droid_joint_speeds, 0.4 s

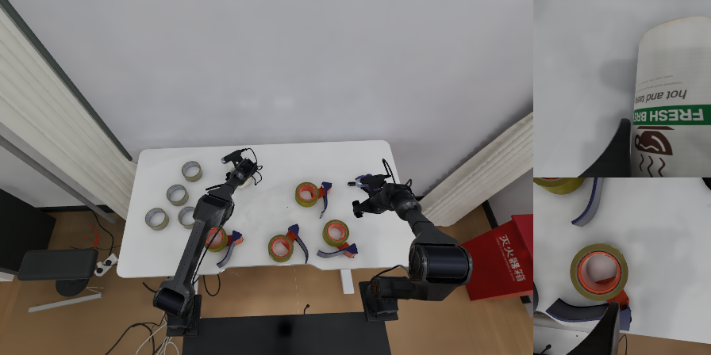R joints -6 82 -41 5 41 -17, 262 -320 236, 20 2 -98, 14 -99 0, 89. L joints -23 160 -127 32 48 -74, 541 140 34, 38 23 -90, 49 -87 -2, 73. Camera -100 35 1180, 47 -1 -88, -6 -100 -2

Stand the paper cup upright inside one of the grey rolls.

[0.00, 0.00, 0.00, 0.00, 0.00, 0.00, 0.28, 0.00, -0.09, 0.06, -0.01, 0.03, 0.01, 0.43]
